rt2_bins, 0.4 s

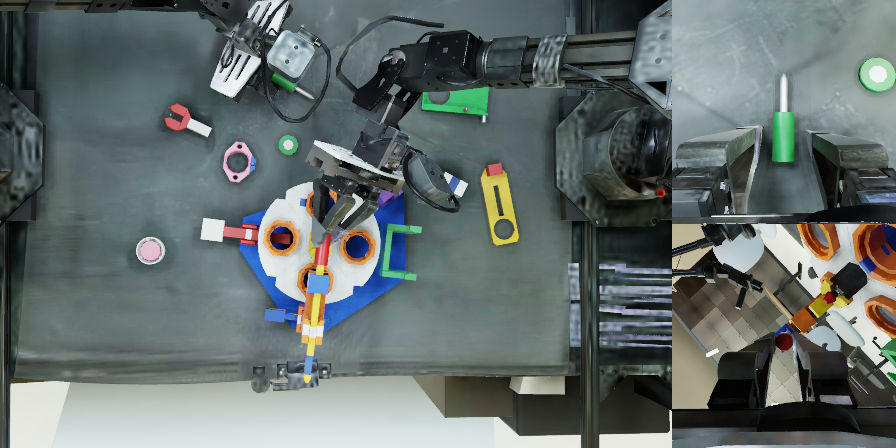R -118 -25 161, -88 40 -25, -8 -66 -75, 16. L 118 37 14, -25 -44 -86, -87 50 0, 33. Camera -122 0 852, 3 -6 -100, 0 -100 6

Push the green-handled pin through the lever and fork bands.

0 128 128 128 128 128 128 255 127 127 129 127 128 127 255
